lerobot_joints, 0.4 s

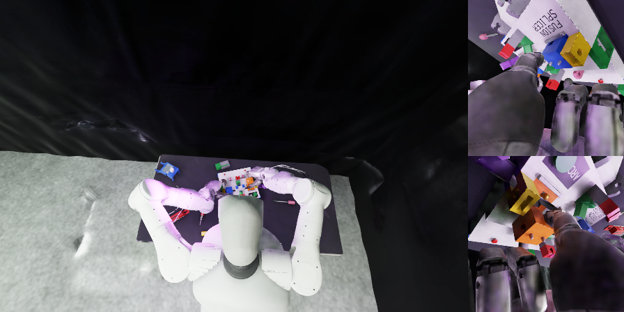R joints 113 -12 -64 77 -50 -17 5, 514 -49 89, -10 24 -96, -95 -30 2, 38, tips -42 -71 201, -38 -118 199, -18 -75 99, 1 -78 91, 19 -87 80. L joints 111 -40 -55 112 -57 -40 -32, 440 96 104, 16 -48 -86, 95 32 0, 49, tips -48 68 199, -47 126 200, -17 75 101, 3 76 93, 21 82 84. Camera -86 36 1324, 53 2 -85, 8 -100 2
{"right_j1.pos": 113.1, "right_j2.pos": -11.7, "right_j3.pos": -63.7, "right_j4.pos": 76.5, "right_j5.pos": -49.7, "right_j6.pos": -16.9, "right_j7.pos": 5.1, "right_grip.pos": 40, "right_thumb_x.pos": -41.6, "right_thumb_y.pos": -71.2, "right_thumb_z.pos": 200.6, "right_index_x.pos": -38.5, "right_index_y.pos": -118.0, "right_index_z.pos": 199.5, "right_middle_x.pos": -17.6, "right_middle_y.pos": -74.7, "right_middle_z.pos": 98.9, "right_ring_x.pos": 1.1, "right_ring_y.pos": -78.3, "right_ring_z.pos": 90.5, "right_little_x.pos": 19.3, "right_little_y.pos": -86.8, "right_little_z.pos": 80.1, "left_j1.pos": 111.4, "left_j2.pos": -40.3, "left_j3.pos": -54.9, "left_j4.pos": 111.5, "left_j5.pos": -57.1, "left_j6.pos": -39.7, "left_j7.pos": -32.3, "left_grip.pos": 52, "left_thumb_x.pos": -48.2, "left_thumb_y.pos": 67.6, "left_thumb_z.pos": 199.4, "left_index_x.pos": -46.6, "left_index_y.pos": 125.8, "left_index_z.pos": 200.2, "left_middle_x.pos": -16.6, "left_middle_y.pos": 74.8, "left_middle_z.pos": 100.8, "left_ring_x.pos": 2.8, "left_ring_y.pos": 75.5, "left_ring_z.pos": 92.7, "left_little_x.pos": 20.6, "left_little_y.pos": 82.5, "left_little_z.pos": 84.1}

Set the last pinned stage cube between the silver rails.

{"right_j1.pos": 113.9, "right_j2.pos": -12.4, "right_j3.pos": -64.3, "right_j4.pos": 79.0, "right_j5.pos": -50.3, "right_j6.pos": -18.3, "right_j7.pos": 4.0, "right_grip.pos": 35, "right_thumb_x.pos": -41.6, "right_thumb_y.pos": -71.1, "right_thumb_z.pos": 200.7, "right_index_x.pos": -38.5, "right_index_y.pos": -118.1, "right_index_z.pos": 199.5, "right_middle_x.pos": -17.6, "right_middle_y.pos": -74.7, "right_middle_z.pos": 98.9, "right_ring_x.pos": 1.1, "right_ring_y.pos": -78.3, "right_ring_z.pos": 90.5, "right_little_x.pos": 19.3, "right_little_y.pos": -86.8, "right_little_z.pos": 80.1, "left_j1.pos": 111.4, "left_j2.pos": -40.3, "left_j3.pos": -54.9, "left_j4.pos": 111.5, "left_j5.pos": -57.1, "left_j6.pos": -39.7, "left_j7.pos": -32.3, "left_grip.pos": 55, "left_thumb_x.pos": -48.0, "left_thumb_y.pos": 68.1, "left_thumb_z.pos": 199.4, "left_index_x.pos": -46.3, "left_index_y.pos": 125.2, "left_index_z.pos": 200.1, "left_middle_x.pos": -16.6, "left_middle_y.pos": 74.8, "left_middle_z.pos": 100.8, "left_ring_x.pos": 2.8, "left_ring_y.pos": 75.5, "left_ring_z.pos": 92.7, "left_little_x.pos": 20.6, "left_little_y.pos": 82.5, "left_little_z.pos": 84.1}
